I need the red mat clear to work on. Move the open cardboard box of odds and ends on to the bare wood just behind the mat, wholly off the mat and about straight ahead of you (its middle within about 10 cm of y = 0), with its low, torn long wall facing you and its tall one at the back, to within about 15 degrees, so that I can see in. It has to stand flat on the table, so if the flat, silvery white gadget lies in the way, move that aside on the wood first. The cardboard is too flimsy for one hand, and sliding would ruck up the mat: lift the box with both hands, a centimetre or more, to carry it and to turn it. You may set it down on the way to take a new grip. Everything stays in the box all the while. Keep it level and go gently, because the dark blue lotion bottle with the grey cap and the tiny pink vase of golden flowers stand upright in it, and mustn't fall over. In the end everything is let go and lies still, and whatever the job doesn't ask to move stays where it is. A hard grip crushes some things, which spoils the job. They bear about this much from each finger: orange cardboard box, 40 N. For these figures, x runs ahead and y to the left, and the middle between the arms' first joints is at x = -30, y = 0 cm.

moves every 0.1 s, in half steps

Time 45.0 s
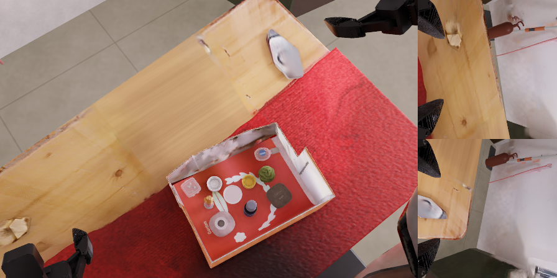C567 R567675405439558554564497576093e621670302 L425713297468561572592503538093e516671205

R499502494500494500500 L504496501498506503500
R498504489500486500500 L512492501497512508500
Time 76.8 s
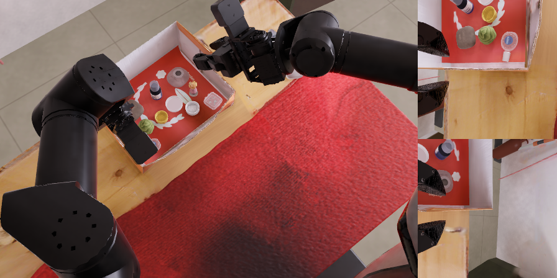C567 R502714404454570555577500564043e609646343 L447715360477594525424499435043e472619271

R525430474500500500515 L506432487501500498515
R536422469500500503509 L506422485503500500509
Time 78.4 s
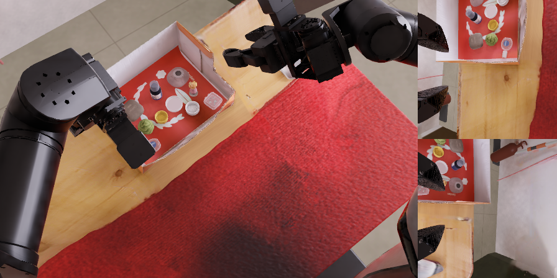C567 R518690392454570555577500564055e630644343 L449691350478594526424500435054e457611254

hold
hold
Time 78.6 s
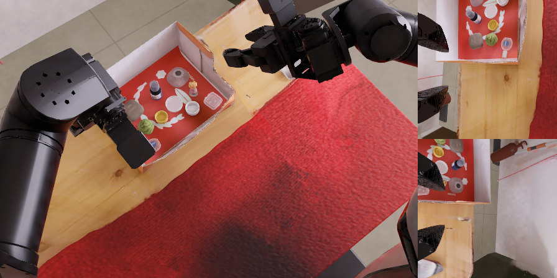C567 R518690392454570555577500564055e630644343 L449691350478594526424500435054e457611254

hold
hold
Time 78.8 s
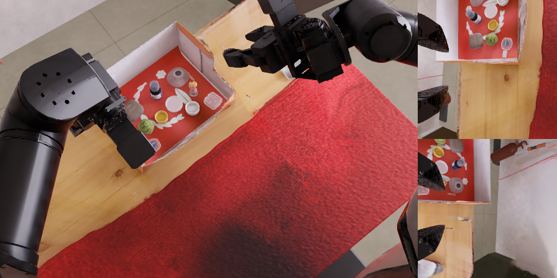C567 R518691392454570555577500564055e630644343 L449691350478594526424500435054e457611254

done
